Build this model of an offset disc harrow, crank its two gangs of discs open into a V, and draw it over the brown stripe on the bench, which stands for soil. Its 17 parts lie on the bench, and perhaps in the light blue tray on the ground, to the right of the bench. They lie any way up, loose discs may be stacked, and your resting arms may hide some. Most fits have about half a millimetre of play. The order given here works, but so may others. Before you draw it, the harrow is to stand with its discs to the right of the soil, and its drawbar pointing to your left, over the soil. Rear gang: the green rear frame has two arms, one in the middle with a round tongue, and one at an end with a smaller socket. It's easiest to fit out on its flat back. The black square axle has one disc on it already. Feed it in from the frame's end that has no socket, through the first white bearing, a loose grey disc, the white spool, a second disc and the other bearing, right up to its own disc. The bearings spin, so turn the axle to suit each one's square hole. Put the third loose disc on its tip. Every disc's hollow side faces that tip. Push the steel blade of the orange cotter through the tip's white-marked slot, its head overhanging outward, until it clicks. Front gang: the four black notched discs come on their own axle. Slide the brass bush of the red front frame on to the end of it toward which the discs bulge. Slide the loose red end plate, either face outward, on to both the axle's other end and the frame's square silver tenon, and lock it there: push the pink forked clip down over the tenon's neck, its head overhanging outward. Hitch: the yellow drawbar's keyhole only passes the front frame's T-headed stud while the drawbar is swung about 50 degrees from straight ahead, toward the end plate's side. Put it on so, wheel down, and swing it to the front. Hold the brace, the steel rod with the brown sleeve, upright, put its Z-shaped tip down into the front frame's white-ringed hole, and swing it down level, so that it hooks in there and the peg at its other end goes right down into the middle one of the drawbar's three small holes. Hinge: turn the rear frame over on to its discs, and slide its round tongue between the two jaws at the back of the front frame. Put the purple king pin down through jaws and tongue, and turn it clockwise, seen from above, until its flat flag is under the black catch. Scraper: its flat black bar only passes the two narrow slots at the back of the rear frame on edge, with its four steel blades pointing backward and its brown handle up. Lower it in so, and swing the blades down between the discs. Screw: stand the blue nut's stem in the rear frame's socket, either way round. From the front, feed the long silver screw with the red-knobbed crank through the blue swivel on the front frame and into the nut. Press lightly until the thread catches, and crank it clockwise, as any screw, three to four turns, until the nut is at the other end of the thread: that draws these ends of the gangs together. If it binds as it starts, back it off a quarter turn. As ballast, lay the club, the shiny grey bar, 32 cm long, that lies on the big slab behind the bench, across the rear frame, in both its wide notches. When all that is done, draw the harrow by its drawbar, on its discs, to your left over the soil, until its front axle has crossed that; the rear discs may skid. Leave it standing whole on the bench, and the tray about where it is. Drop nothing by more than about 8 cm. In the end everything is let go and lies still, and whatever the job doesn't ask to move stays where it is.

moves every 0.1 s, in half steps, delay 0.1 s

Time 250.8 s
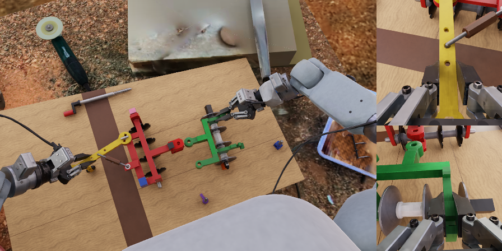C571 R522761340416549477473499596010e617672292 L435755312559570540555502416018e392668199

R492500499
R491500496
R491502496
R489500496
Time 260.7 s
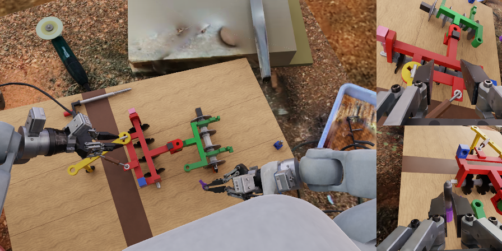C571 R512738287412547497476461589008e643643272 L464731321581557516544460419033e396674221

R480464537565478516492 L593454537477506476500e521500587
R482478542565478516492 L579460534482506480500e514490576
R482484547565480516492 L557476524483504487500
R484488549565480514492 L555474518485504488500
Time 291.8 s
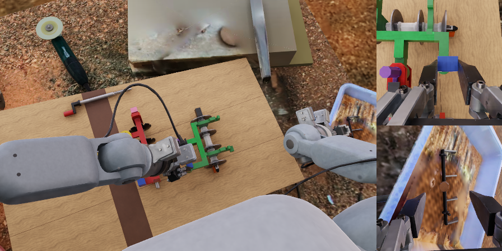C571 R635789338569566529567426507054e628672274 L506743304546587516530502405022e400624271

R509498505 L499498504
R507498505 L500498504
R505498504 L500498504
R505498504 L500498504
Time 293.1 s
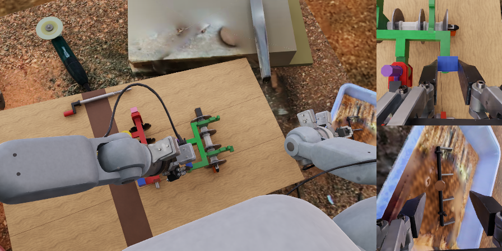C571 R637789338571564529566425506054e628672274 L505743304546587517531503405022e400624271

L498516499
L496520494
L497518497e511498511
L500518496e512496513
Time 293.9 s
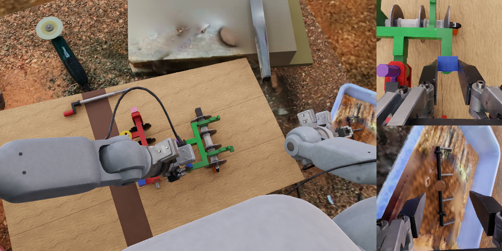C571 R637789338571564529566425506054e628672274 L505747304546587518531503405022e402624273

hold
hold
L498508499
L498514499
L499516497
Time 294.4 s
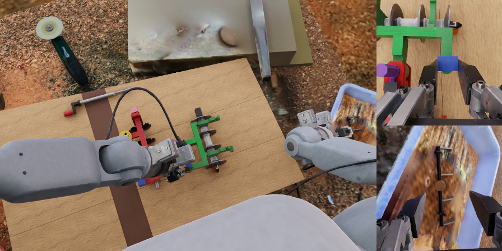C571 R637789338571564529566425506054e628672274 L505748304546587518531503405022e402625273

L501514498
L501516498
L501516498
L500510500
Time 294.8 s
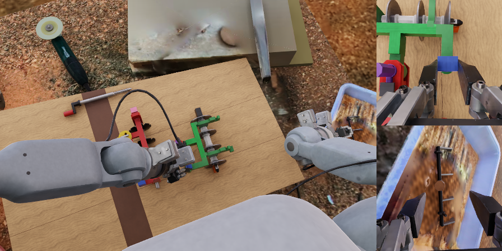C571 R637789338571564529566425506054e628673274 L505751304546587518531503405022e402626273

hold
hold
hold
hold
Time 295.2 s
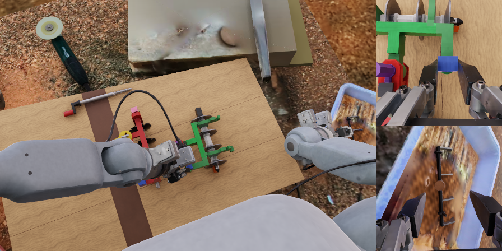C571 R637789338571564529566425506054e628673274 L506751304546587518531503405022e403627273

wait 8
L498502499499500502514
L498502499499500502511
L498502499500500500509
L503498497
L501498496
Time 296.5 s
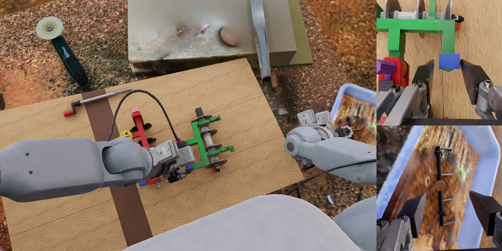C571 R637789338571564529566425506054e628673274 L505752305546587518531503405031e403627273

L501496498
L503496499
R512518502502498501480 L496480494
R523534507501498503480 L488468493
R522528500500498500485 L489472494
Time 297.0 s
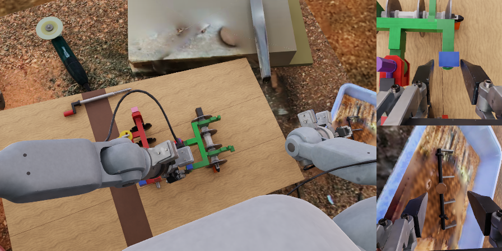C571 R638792339570565531566425506044e627673274 L504750304546587518531503405031e402626273

R519520505502498501488 L493474491
R513522505501498503491 L493474489
R518520504500500500494 L492472493
R511514504e493502514 L494480493
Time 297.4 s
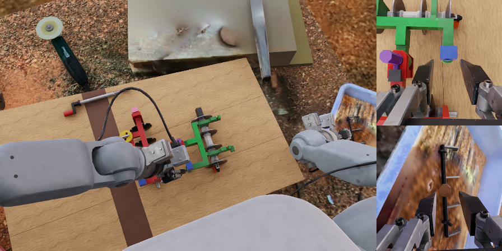C571 R642797340569565532567426506027e626674274 L501745304546587518531503405031e399622270

R509510505e494498515 L498488495
R511508506 L502494494
R515508506 L504496495
R511510506 L504496495
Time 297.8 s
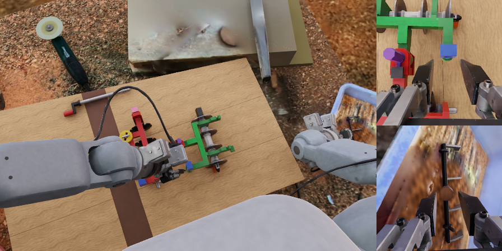C571 R644799340569565532567426506027e625675275 L501744303546587518531503405031e399620269

R506508507 L503496497e506488507
R505506504 L503496499e506488507
R503506503 L503496499
R501504503500500500473
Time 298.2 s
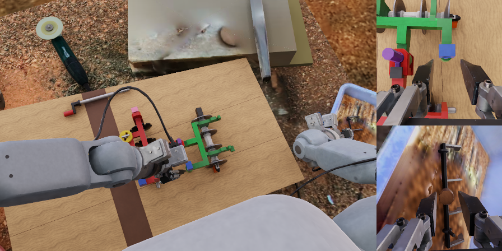C571 R645800341570565531566426506027e625675276 L501744303546587517531503405031e399619270

R499502502500500500473 L503498499
R499500502500500500483
R497502501499500502486
R497502501499500502486
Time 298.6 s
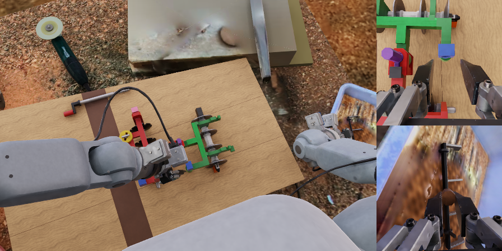C571 R646800341570564531566425506015e624675276 L501744303546587517531503405031e399619270

R497502501500500500486
hold
Re502494507
Re504494508
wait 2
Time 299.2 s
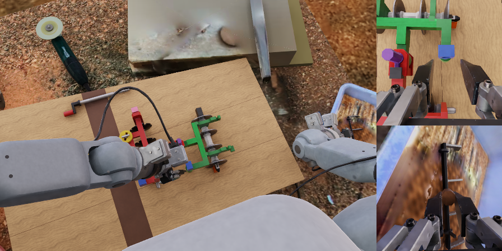C571 R646800341570564532566425506015e625674277 L501744303546587518531503405031e399618270

hold
R496478499 L482480513501500503500
R496458499 L462460526502500505500
R485430501499498502490 L427456554505498508500
R470416500 L404462569507498511500
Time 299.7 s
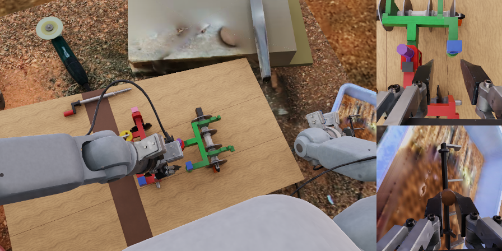C571 R645793340570565531567426506015e628669277 L494738307544588518530505405031e397613267

R452408501500496504490 L384484582510496514500
R445406499500494504490 L379500589511496515500
R432410498500494506490 L374510585509496516509
R422418497500494506490 L373508589509496516509e486504480
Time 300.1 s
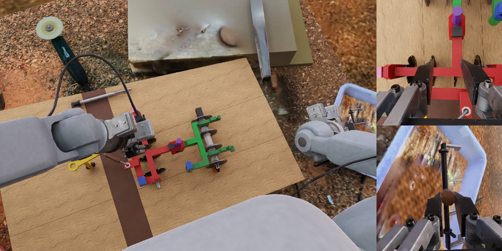C571 R636775339567567532568427508015e635660277 L472737323535591525530514406034e394607262

R410434496501494509490 L373506589509496516513e485512482
R401444495501494509490 L375508588508496514508
R394454497501494509490 L380506587508496514511
R390462497501494509490e480490552 L373510587509496516508
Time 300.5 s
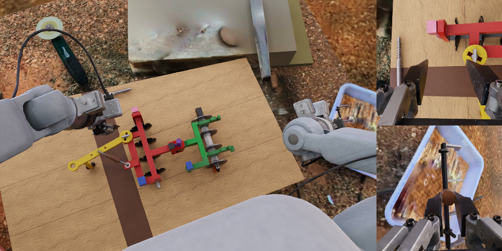C571 R617764338563570533572431510015e635655281 L448738340525592530529523407048e393608261

R400476499498492510490e469458600 L377520584510498514507e501530509
R440470505501494503490 L422518548505496508500e497530503
R437466502502494501490 L425524547504494508500
R419462500501492503490 L429554552505498508500
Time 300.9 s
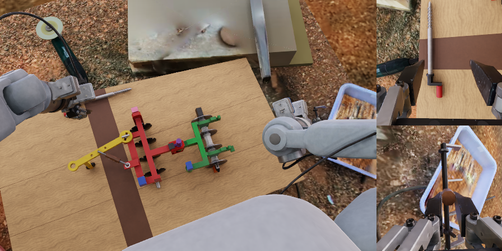C571 R601760335558574533576436512015e627647299 L430741352518592535528529408054e394613263

R395458501500490506490e402426626 L420586553505498510500
R398456505502490505490 L443596528502498507500
R401460503502492505490 L456584522502498505500e514576514
R399464496500494506490 L469562514e509562505
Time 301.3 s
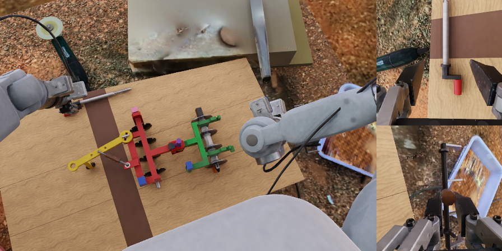C571 R580753334553577535578440516015e609635319 L419758360513592538526534409054e398623269

R398464498502492507490 L481546510
R399464496502492507490 L490520509
R398464494499494508490 L494508504
R396464498499494508490
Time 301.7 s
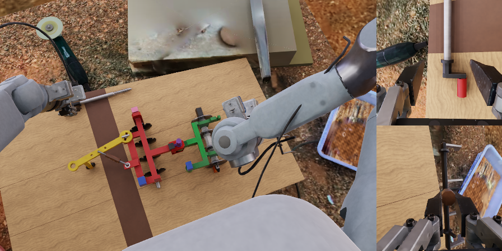C571 R559747332547581536581444519015e591629329 L416763362513592538527534410054e399630270

R394464497501494509490e410464528
R394478497501494509490e406474523
R395490501502492507490
R411514499502494507490
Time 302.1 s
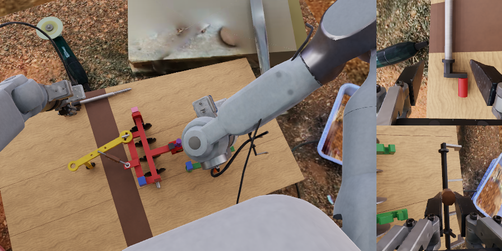C571 R538742330541583538583449523015e574625333 L416763362513592538527534410054e399630270

R426532498502498507490
R452534497e435502503
R463524501499498502490e440488501
R484508509
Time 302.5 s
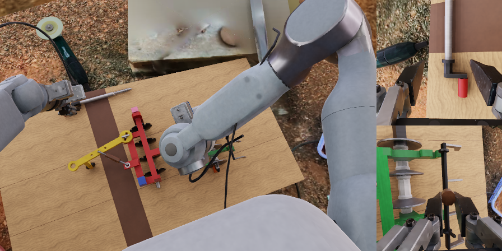C571 R526748328537585538584452525015e563627334 L416763362513592538527533410054e399630270

R498502506
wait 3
R501502503
R501504503
R501506503
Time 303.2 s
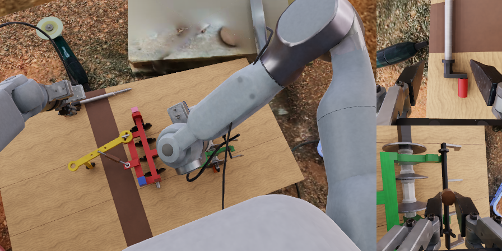C571 R526749329537585538584452525015e560626334 L416763362513592538527533410054e399630270

R502508501e489490500
R500510500e485490501
R501508503
R501510503
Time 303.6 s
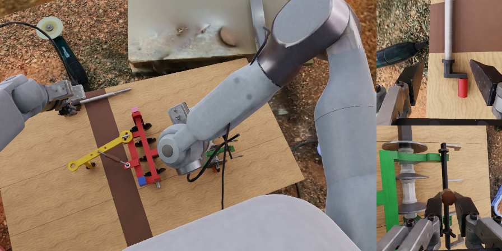C571 R526750329537585538584452525015e559625334 L416763362513592538527533410054e399630270

R500512500
R500512500
R500512500
R500512500
